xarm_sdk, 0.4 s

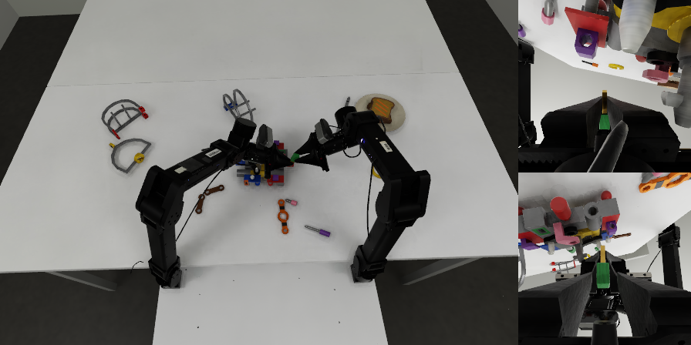R 314 -109 131, -8 89 -45, -97 3 22, 29. L 310 -83 104, -10 -93 -36, 98 -3 -21, 6. Camera -170 9 908, 49 0 -87, -3 -100 -2
right.set_servo_cartesian([313.5, -109.0, 130.7, 154.0, 59.8, -114.4])
right.set_gripper_position(282)
left.set_servo_cartesian([310.3, -83.2, 103.6, -150.5, 65.4, 115.5])
left.set_gripper_position(56)

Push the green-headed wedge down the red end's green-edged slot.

right.set_servo_cartesian([315.0, -108.5, 131.5, 155.3, 59.5, -113.4])
right.set_gripper_position(0)
left.set_servo_cartesian([310.0, -83.3, 103.8, -150.3, 65.4, 115.6])
left.set_gripper_position(0)
